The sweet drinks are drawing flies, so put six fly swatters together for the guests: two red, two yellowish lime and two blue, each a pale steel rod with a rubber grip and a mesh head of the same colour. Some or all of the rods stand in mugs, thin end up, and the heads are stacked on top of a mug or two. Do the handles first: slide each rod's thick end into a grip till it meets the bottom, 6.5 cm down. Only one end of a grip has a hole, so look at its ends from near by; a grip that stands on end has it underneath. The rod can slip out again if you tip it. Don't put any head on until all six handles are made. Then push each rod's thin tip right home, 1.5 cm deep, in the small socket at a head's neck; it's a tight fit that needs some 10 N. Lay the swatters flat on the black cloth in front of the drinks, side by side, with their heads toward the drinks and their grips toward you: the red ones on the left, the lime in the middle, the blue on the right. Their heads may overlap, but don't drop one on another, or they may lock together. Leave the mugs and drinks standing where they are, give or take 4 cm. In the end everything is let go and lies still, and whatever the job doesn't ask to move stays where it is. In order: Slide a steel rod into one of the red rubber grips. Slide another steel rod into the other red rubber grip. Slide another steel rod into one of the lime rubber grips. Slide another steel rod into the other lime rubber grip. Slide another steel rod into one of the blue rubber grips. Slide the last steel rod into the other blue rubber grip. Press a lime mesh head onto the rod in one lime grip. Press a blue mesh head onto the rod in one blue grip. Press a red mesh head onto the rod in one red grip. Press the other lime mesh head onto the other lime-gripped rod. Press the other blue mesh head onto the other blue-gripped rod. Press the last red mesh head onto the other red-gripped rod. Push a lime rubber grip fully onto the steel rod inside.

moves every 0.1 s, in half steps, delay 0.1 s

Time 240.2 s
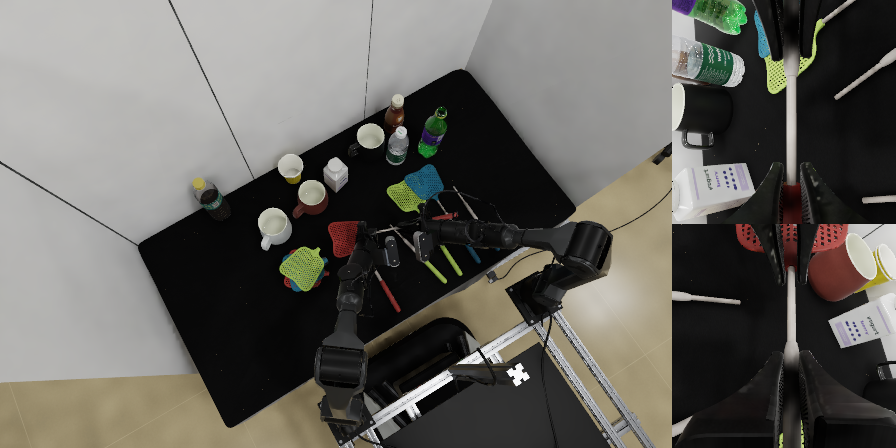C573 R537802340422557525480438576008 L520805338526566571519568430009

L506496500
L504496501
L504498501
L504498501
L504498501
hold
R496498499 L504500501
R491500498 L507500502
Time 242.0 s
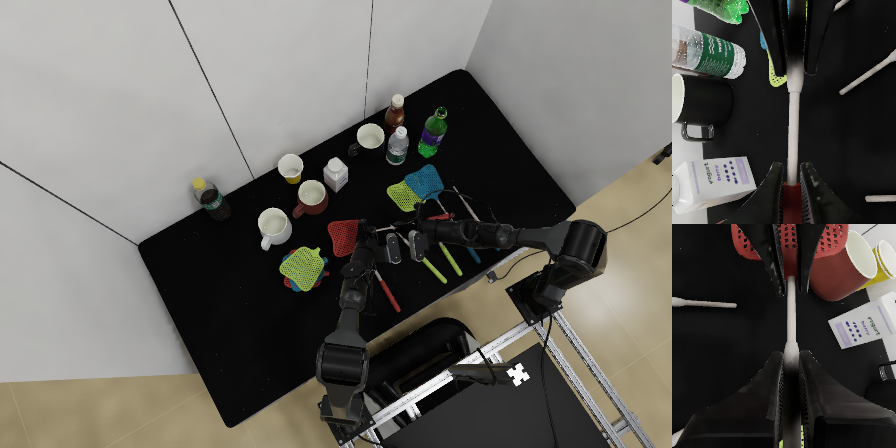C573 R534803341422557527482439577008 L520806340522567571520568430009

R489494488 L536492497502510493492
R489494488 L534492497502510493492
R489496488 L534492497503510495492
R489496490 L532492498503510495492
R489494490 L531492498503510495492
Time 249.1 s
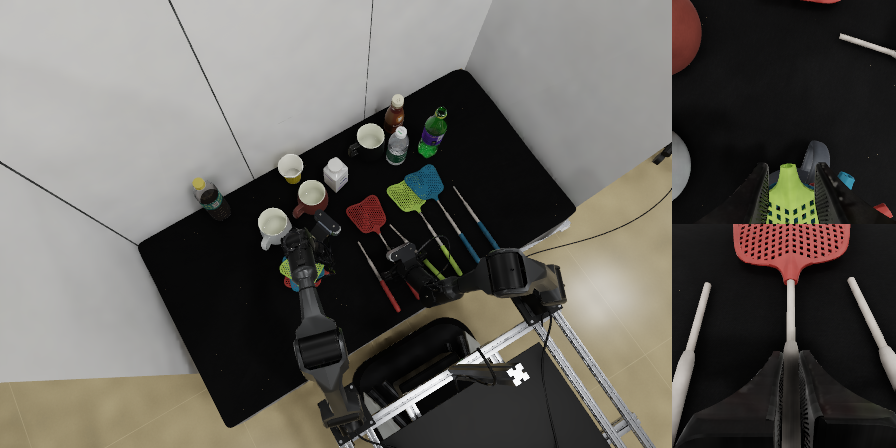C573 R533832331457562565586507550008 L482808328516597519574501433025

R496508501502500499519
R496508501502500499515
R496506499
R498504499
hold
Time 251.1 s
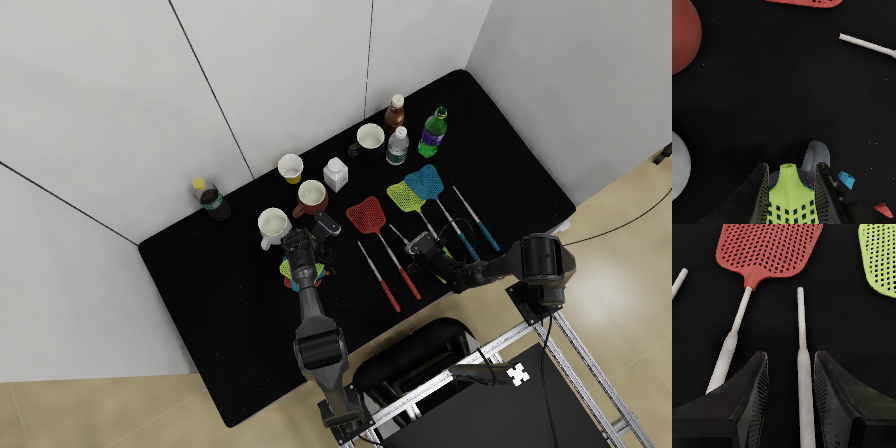C573 R547827335450567555575501566026 L482808328516597519574501433025

R511518501
R509512502
R511506503
R514506505
R513506503
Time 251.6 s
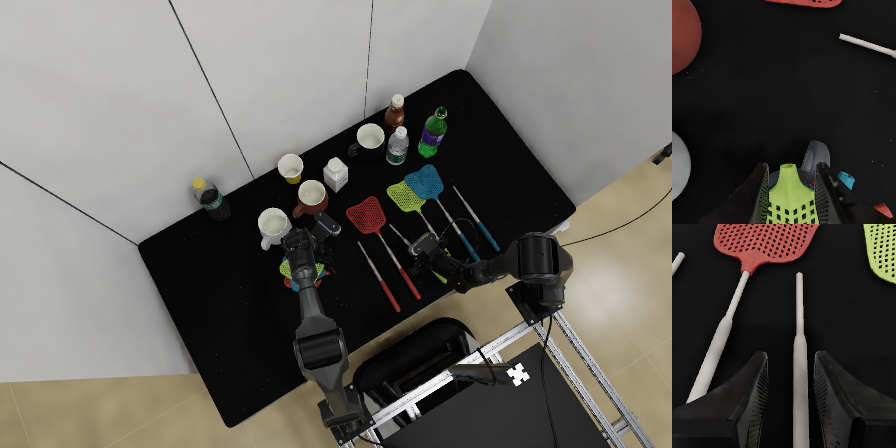C573 R547828334449567554574502567026 L482808328516597519574501433025

R511506503
R509504504
R507504502
R505502503
hold
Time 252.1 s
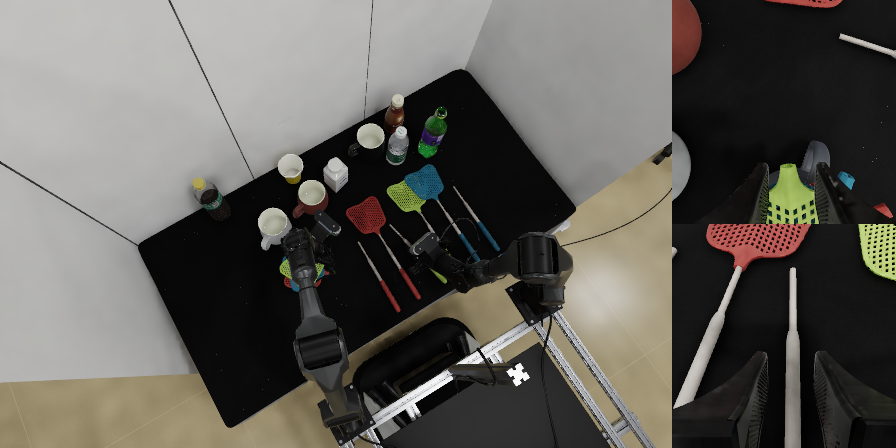C573 R548829335450567555574501567026 L482808328516597519574501433025

hold
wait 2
R498508501 L501504502500498500500
R499514502499502498500 L499510504499496498500
R497520503 L499516504499494498500
R495522503 L499520504500494500500
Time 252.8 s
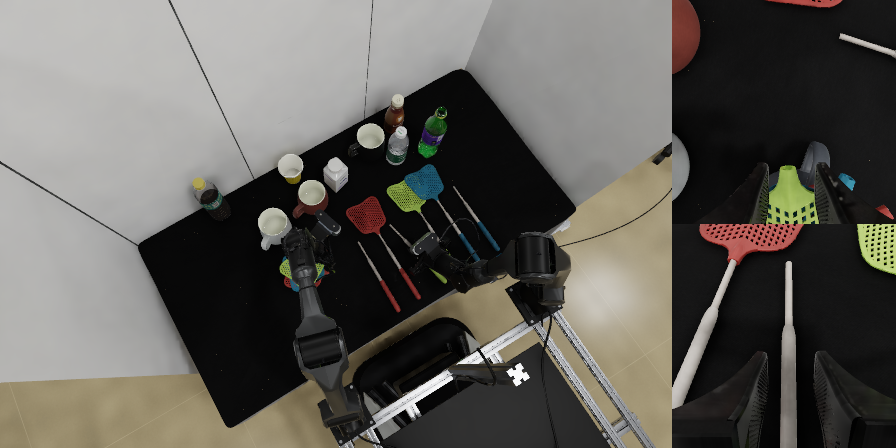C573 R549831335452568555575500566026 L482809328516597518574500433026

R492518502 L499520504502494499500
R488514503 L499518504
R488508501 L499512502
R488504501 L499508502
R492504500499500502496 L499504502500498500495
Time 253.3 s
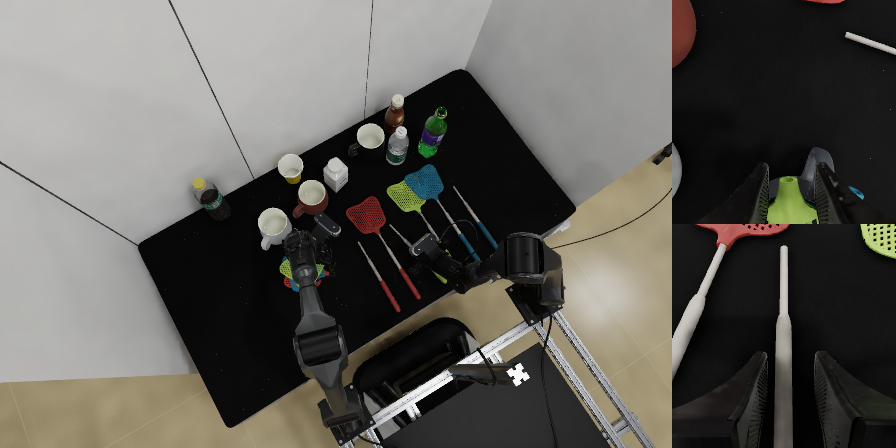C573 R549834336452567556575500566026 L482812328516597519575500434026

R493504498 L499502502500498500495
R493504498 L499502502
R495504497
R495504497
R495504497
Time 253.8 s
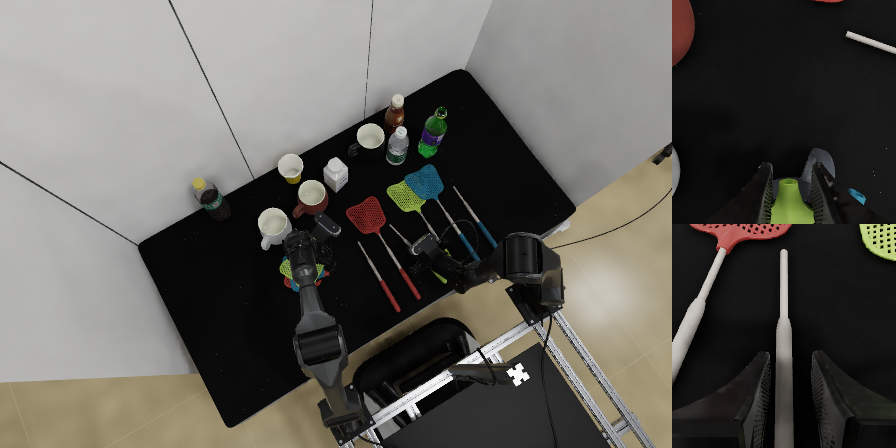C573 R549834336451567556576501566023 L482813328516597519576500435021

R497504497498498499477 L498500501500498500479
R499504496498498499477 L498498501500500500479
R501504496498498499489 L498498501500500500491
R501504496498500499492 L498500501500500500492
R503504495498500499492 L498500501500500500492
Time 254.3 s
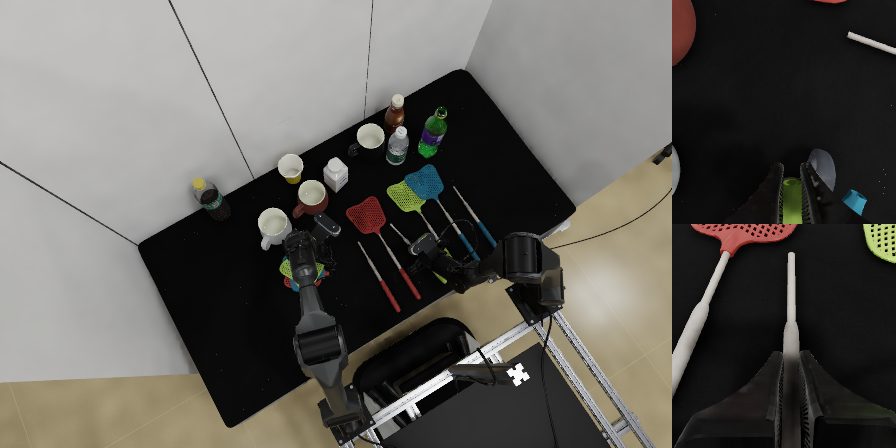C573 R548834336450567556575501566008 L482813328516597519576500435009

R503504495498500499492
R503494497 L498492501
R504482499 L498486501
R507456494497496497492 L501470498
R510432491497492497492 L502454493
R523414477492472492492 L523446469503512497492
R538408465489456488492 L541442450507522494492
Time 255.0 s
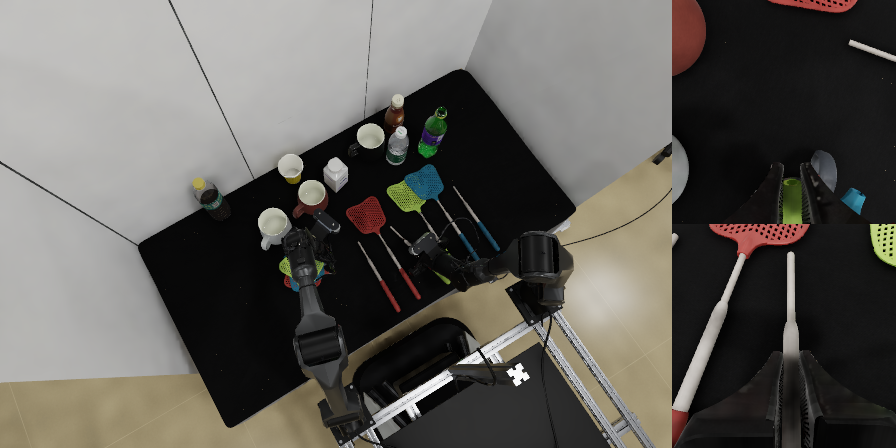C573 R549827333450572548571503570008 L482808329516596521576501435009

R544416453488436487492 L566448429513534486492
R540426448491426488492 L586454418515540479492
R531434451496420493492 L597462413520542472492
R522436451499414496492 L602466415522542467492
R509434454499414502492 L607478418523538461492
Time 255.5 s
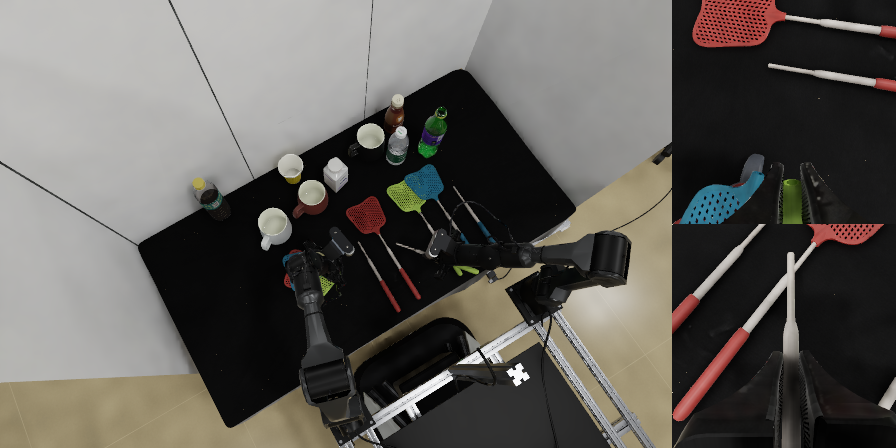C573 R557813323441580513530507595008 L498798313535590525559500419009

R495426456496414509492 L608486422520536458492
R483420457491420515492 L602498432513528455492
R478418456486424516492 L594506440507522457492
R470428456484436517492 L582508456501516465492
R464442458481448513492 L571504471499510473492
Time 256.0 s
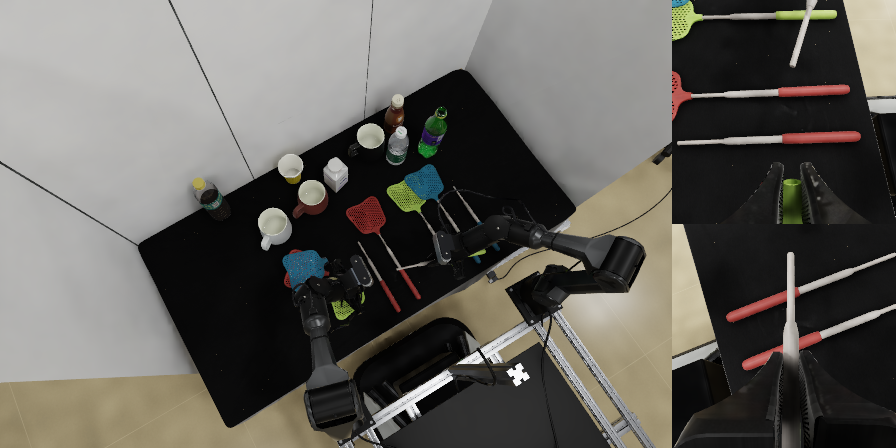C573 R554798313439574471475517595008 L517799301562575525543494410009

R463466468488470509492 L552500486498506484492
R464480480495488505492 L540500494497504490492
R473488493 L522500496
R481490499 L511502495
R487492505502504506492 L507502494
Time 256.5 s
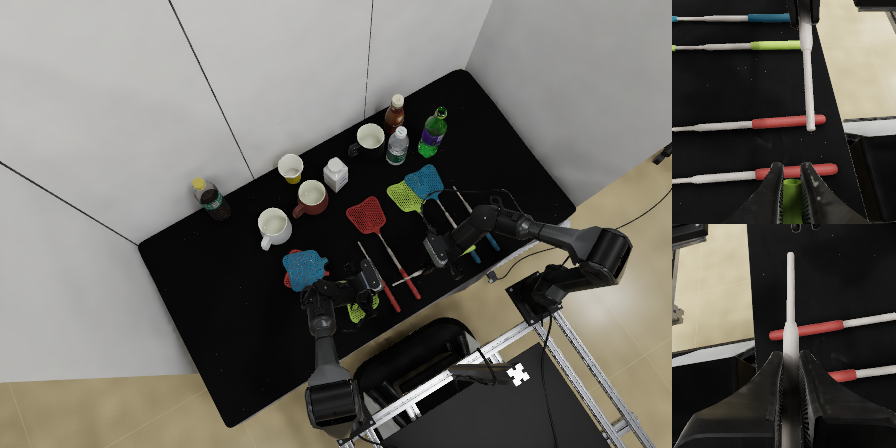C573 R549795309443571458461522589008 L524798300567571523540492409009

R487492507502504506492 L505502495
R489492507502504506492 L505502495
R489492507503504505492 L505502495
R491494506503504503492 L505502495
R493496506 L503502497
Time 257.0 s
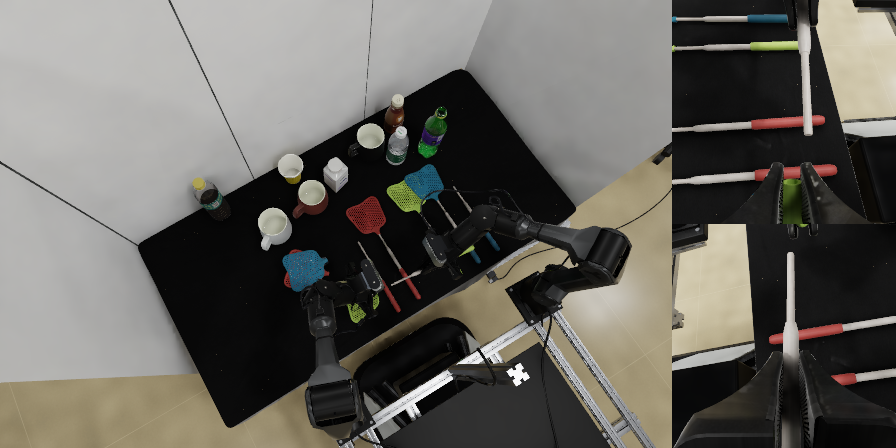C573 R549795309442570458462522590008 L524798300567570523540491409009

R497496503 L503502497
R498496501
hold
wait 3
L508504500
L519506501
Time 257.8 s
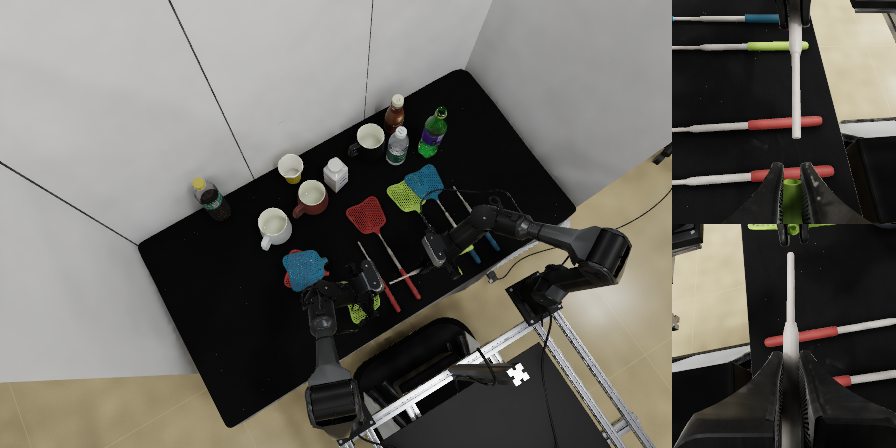C573 R548794309441570460462521590008 L525799299568570522540490409009

L519506503
L516502506
L508500506
L502500506
L499500504
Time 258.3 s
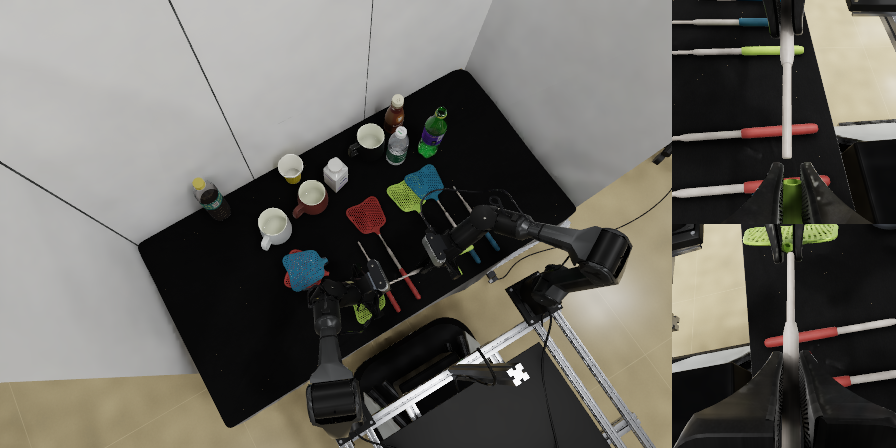C573 R548794309441570460462521590008 L528799300568570521539490409009

L497500505
L497500505
L497500505
L499498504
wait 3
L505498505
L512498505
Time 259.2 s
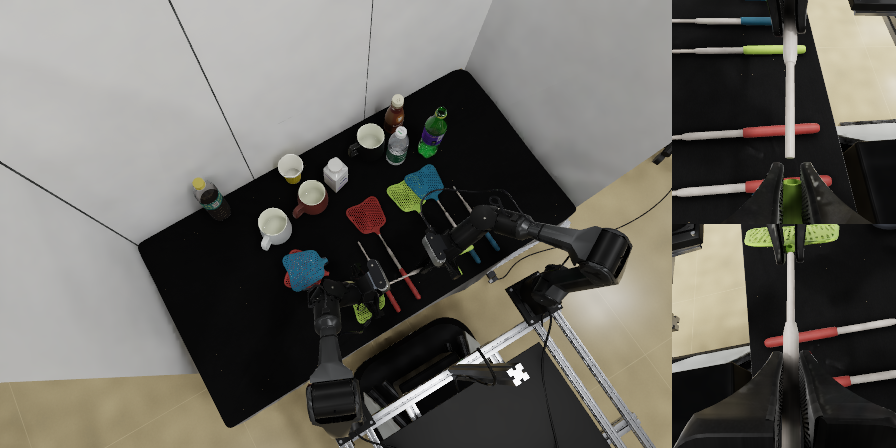C573 R548794309441570460462521590008 L528800300568570522540490409009

L512496507
L512496507
L508494506
L505496505
L503496503
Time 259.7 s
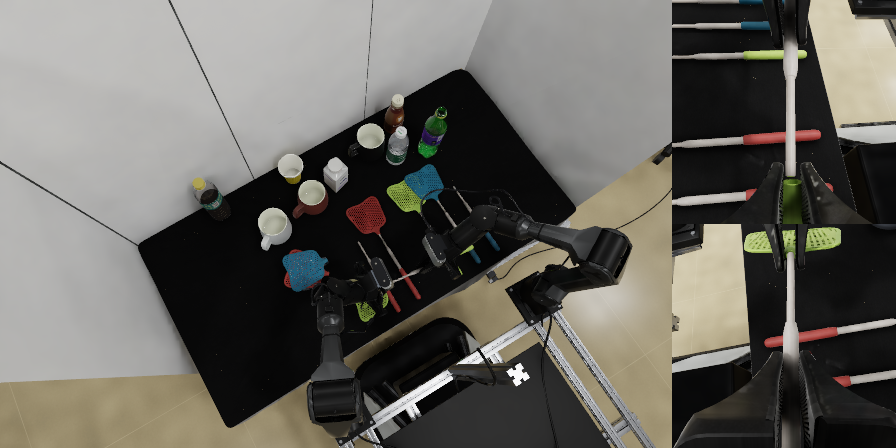C573 R548794309441570460462520590008 L530799301567570522540490409009

L502494501
L502494501
L502492501
L502492499
L502490499
